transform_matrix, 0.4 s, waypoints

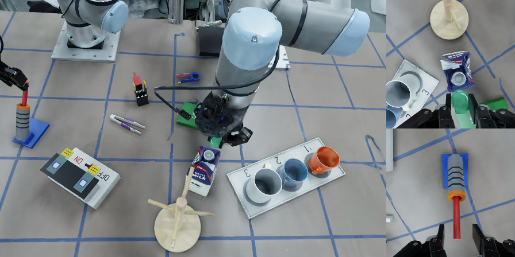R 399 -449 181, -17 8 -98, -35 -94 -2, 45. L 599 105 244, 1 0 -100, -56 -83 0, 27. Camera 881 -1 772, -51 8 -86, 2 100 8
right matrix: 0.922 -0.348 -0.168 0.399 -0.339 -0.937 0.082 -0.449 -0.186 -0.019 -0.982 0.181; gripper: 0.045
left matrix: 0.826 -0.563 0.006 0.599 -0.563 -0.826 0.000 0.105 0.005 -0.003 -1.000 0.244; gripper: 0.027

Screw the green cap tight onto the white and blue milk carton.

right matrix: 0.931 -0.333 -0.149 0.405 -0.324 -0.942 0.081 -0.443 -0.167 -0.027 -0.986 0.180; gripper: 0.044
left matrix: 0.827 -0.562 0.005 0.600 -0.562 -0.827 0.000 0.103 0.004 -0.003 -1.000 0.244; gripper: 0.000
